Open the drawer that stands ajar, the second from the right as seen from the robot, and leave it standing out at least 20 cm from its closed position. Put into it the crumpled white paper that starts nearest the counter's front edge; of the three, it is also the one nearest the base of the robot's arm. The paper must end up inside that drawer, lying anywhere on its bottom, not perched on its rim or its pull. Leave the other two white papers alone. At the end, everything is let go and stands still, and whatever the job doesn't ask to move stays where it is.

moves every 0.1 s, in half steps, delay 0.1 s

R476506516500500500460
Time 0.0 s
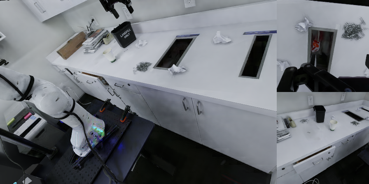C542 R462545418511599507414506552087e360481337

R451514530500500500460
R414524554500500500460
R383530571500502500460
R359534583503502499471
R346536587505502498481
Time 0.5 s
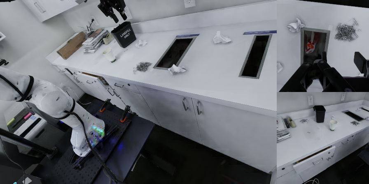C542 R449549428510599505414506551044e358481337

R342538587507498494492
R342540583506494491500
R342540581506486485500
R345542580506480481500
R348544579507476477500
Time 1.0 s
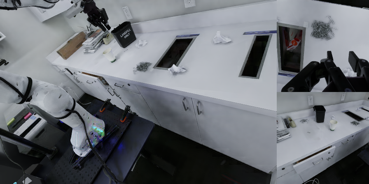C542 R419557447515598508411511544035e353482335

R351544576505472472500
R356544574506470468500
R358544574505468467500
R360546575505468467500
R362550580504468469500
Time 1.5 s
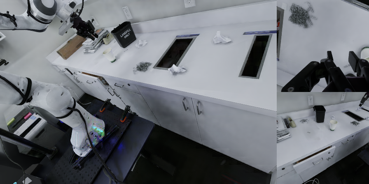C542 R386566464532593516407528523035e350482338

R361554584504468469500
R359558588503468471500
R358558590505468472500
R354556594504468474500
R353558596504468474500
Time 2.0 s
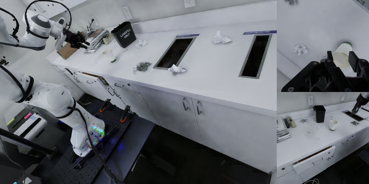C542 R358577478546585527412547503035e350482351

R353560598503468475500
R354566594502470475500
R354570594502470475500
R349578590501470477500
R346586587501470477500
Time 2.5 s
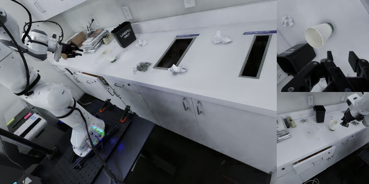C542 R333587490553575540423562486035e354486372

R346596578501472477500
R347602570502472475500
R352614557502472475500
R359622545502472473500
R374632523503472471500
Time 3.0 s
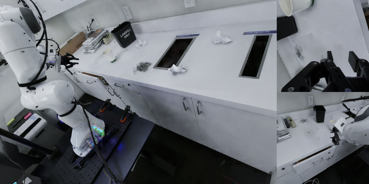C542 R302609499554565553441575469035e349503401

R386640504504472469500
R398644487506470470500
R403644478506470470500
R407642473507474473500
R407640473507476477500
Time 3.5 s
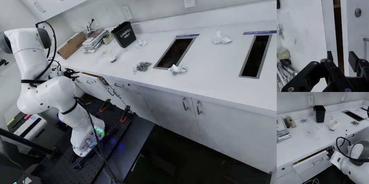C542 R283637493552555565462583459035e334523412

R424636486507484483500
R443634503507490488500
R476612527507498492500
R501594546506500496500
R510556545505502498500
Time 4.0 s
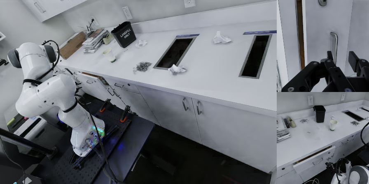C542 R276659490551551569470586458035e323538415

R505526535
R495506522
R490498513
R490496509
R491498505
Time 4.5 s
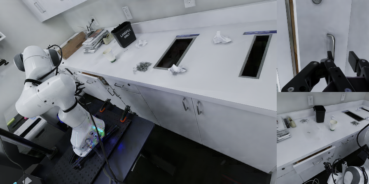C542 R277662494552550569470586460035e322544416

R497500503
hold
hold
hold
hold
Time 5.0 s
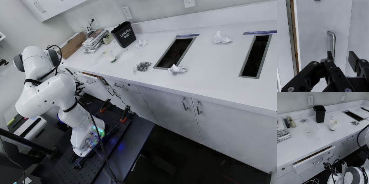C542 R276662495552550569470587460035e321545416

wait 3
R500512528
R501524556
R508538581
R517550593
R523552582
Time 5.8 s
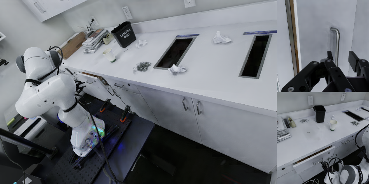C542 R278665506551549570470587460035e321550417

R525550566
R516538541
R507524520
R501514509
R500506504
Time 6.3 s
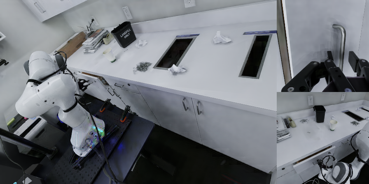C542 R281670512552549570470587461035e322556418

R499504502
R500504500
R501506498
R501506498
R501504498
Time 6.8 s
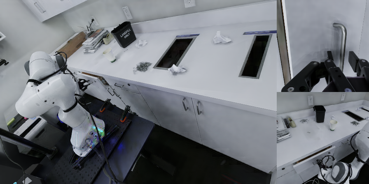C542 R280671513552549570471587460035e322557418

hold
hold
R504500500
R504500500
R504500500
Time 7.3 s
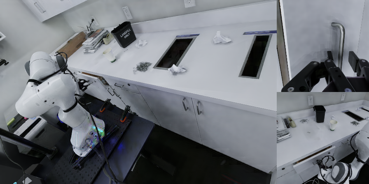C542 R280671513552550570470587460035e322558419

hold
hold
hold
hold
R501498498501500498465
R501498498501500498465
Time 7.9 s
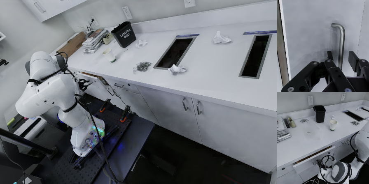C542 R280671513552550569470586460027e322558419

R499498497501500498467
R500498496501500498478
R490498483501500498488
R478500469500500500491
R459500442500500500491
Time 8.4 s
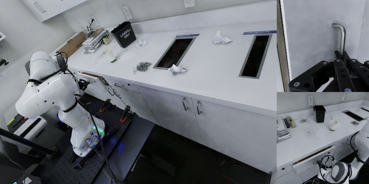C542 R280671512552550569471587460009e321558418

R440502418500500500491
R420502388
R404502369
R395502359
R394502356
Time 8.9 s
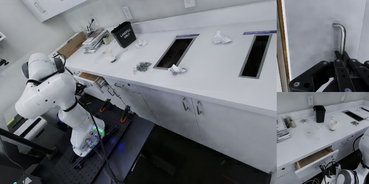C542 R270671498553549569472587460009e316557414

R399502365
R404502373
R420502394
R434502413
R458502444
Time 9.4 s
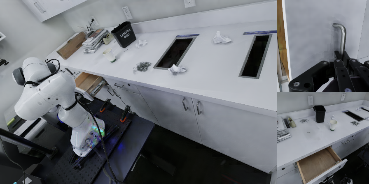C542 R253671475552549570473587459009e306557407

R475500471
R488500487
R493500495
R493500495
R493500495
R493500495
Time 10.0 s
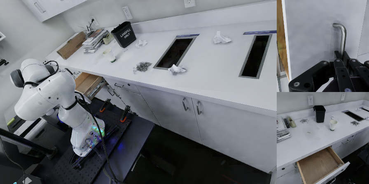C542 R252671473552550570472587459009e304558405

R493500495
R493500495
R493500495
R494500498
hold
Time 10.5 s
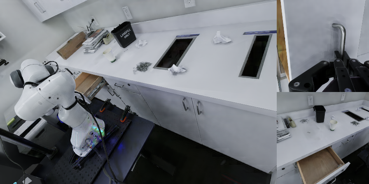C542 R251671472553550569470587460009e304558404

hold
hold
hold
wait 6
R499500504500498500540
R499500502500498500540
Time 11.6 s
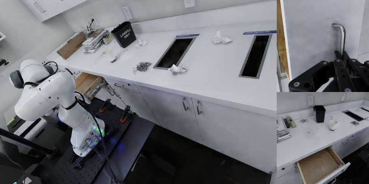C542 R251671472552550569470587460010e303558404

R491490490500498500540
R486482475501500498540
R489452459501500498540
R494420446501502498540
R530376447500506500539
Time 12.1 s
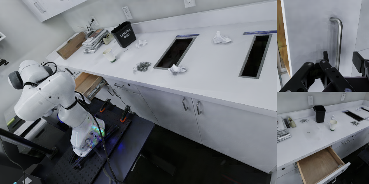C542 R245667468550550571470587460064e304552403

R568342450497510501529
R612324459500520506519
R647318462499530513510
R676332463501540520500
R694346462504546523500
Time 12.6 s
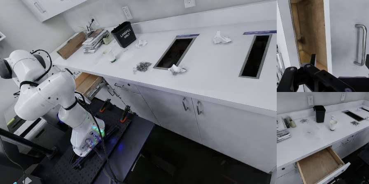C542 R258640465556554563456584467088e314530402

R708368461505550526500
R714388461506550528500
R720408461505550530500
R723420460505550530500
R727430456507552531500
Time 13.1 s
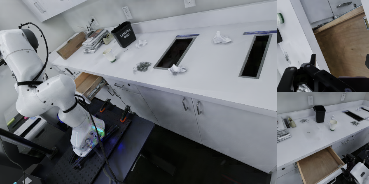C542 R290622465561565544432572488088e335504396

R727434451508552529500
R724440441508552527500
R723444434508552527500
R720448429508552527500
R722452425509554525500
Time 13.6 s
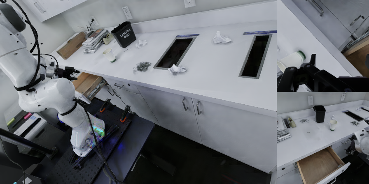C542 R325614462557578526418555517088e350488377

R722456421509554525500
R716460419507552525500
R713466415507550526500
R708470411507550526500
R703478407506550528500
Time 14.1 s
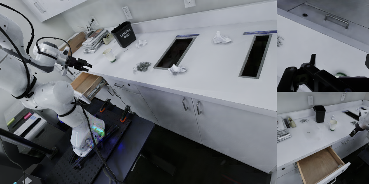C542 R363607455547587512420537548088e355482355

R698482405506550528500
R690488402503550529500
R684492402503550531500
R677496403503550531500
R672500405504550532500
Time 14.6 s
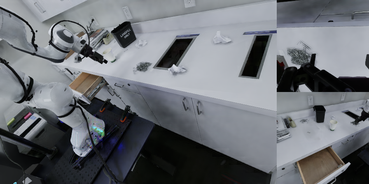C542 R400603444531595503436519575088e359481343

R667504406504550534500
R665506407504550534500
R662506412502550533500
R661508416501548535500
R659514420497542533500
